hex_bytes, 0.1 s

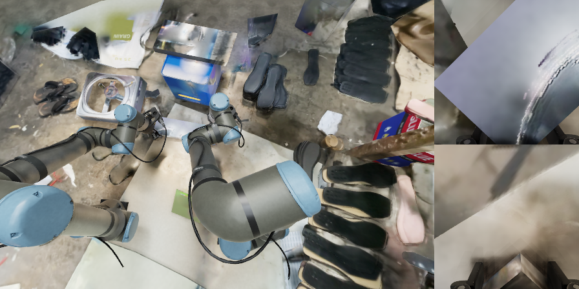R -54 966 303, -7 100 -7, 57 -2 -82, 67. L -379 963 301, 7 100 5, 57 0 -82, 62. Camera 980, -5 97 23, 100 5 0

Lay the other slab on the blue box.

7FC8027D180080080080F8057FC7D5800800800848
